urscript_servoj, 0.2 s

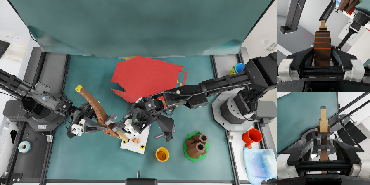R joints 14 7 -2 -2 39 -137, -128 60 264, -17 70 -69, -84 26 47, 47. L joints -20 -26 66 0 -38 152, -122 128 237, -34 -94 -5, 84 -28 -47, 35. Camera -304 -1 906, 42 1 -91, 0 -100 -1
servoj([0.2494, 0.1247, -0.0278, -0.0345, 0.6729, -2.3992]) # right
rq_move(69) # right
servoj([-0.3444, -0.4476, 1.1498, -0.0025, -0.6608, 2.6563]) # left
rq_move(116) # left

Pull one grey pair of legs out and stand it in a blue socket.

servoj([0.2520, 0.1434, -0.0362, -0.0393, 0.6614, -2.3927]) # right
rq_move(66) # right
rq_move(255) # left
